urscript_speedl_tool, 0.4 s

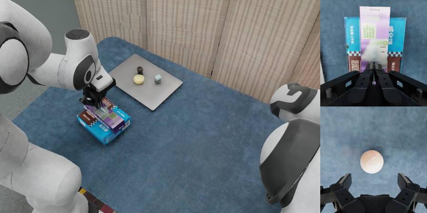R 418 830 473, -15 99 6, -39 0 -92, 85. L -236 833 651, 0 100 0, -67 0 -74, 1. Camera 943, 0 79 61, 100 0 0

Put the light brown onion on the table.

speedl(in_tool([0.001, 0.001, 0.001, 0.00, 0.00, 0.00]), a=5) # right
rq_move(0) # right
speedl(in_tool([0.000, 0.000, 0.000, 0.00, 0.00, 0.00]), a=5) # left
rq_move(255) # left
